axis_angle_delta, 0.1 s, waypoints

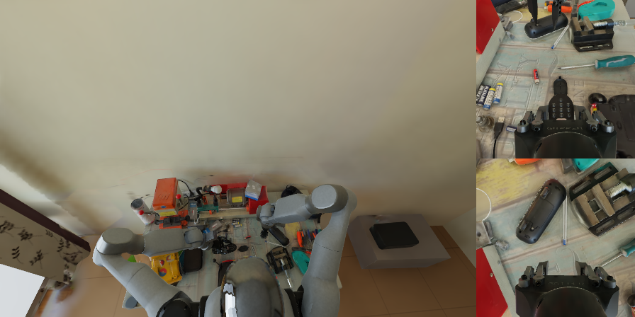R 386 -146 100, 4 0 -100, -94 35 -4, 47. L 336 51 63, 6 -63 -77, -100 -8 -1, 45. Camera -59 24 1286, 66 -4 -75, -7 -100 -1

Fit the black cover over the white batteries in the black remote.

right position: 0.0 0.1 0.1; rotation: 0.34 0.44 0.83 0.5; gripper: 4.7
left position: -0.1 -2.0 -1.0; rotation: -0.97 -0.15 0.19 0.1; gripper: 0.0
